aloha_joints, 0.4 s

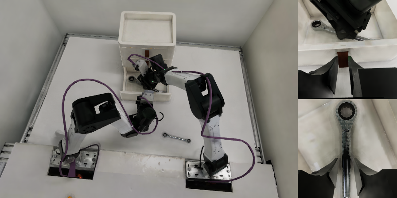R joints 30 128 88 -13 -21 -27, 419 18 29, 27 60 -76, 92 -40 2, 32. L joints -62 121 43 57 -61 -17, 316 10 60, 98 1 -18, 0 -100 -1, 18. Camera -123 -25 896, 46 2 -89, 8 -100 2
[-1.090, 2.109, 0.755, 0.988, -1.065, -0.305, 0.20, 0.531, 2.236, 1.530, -0.234, -0.360, -0.477, 0.35]

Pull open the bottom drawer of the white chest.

[-1.090, 2.109, 0.755, 0.988, -1.065, -0.305, 0.00, 0.531, 2.183, 1.595, -0.370, -0.353, -0.477, 0.35]
